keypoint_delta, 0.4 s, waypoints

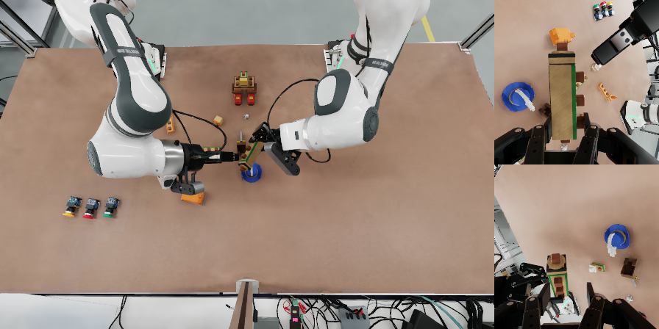R -66 636 248, 70 67 26, -71 66 23, 54. L 16 661 304, -66 72 21, -61 -68 41, 43. Camera 928, -2 94 33, 100 2 0

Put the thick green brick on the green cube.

R501500500496503502502497500 L489520481510511482460459521
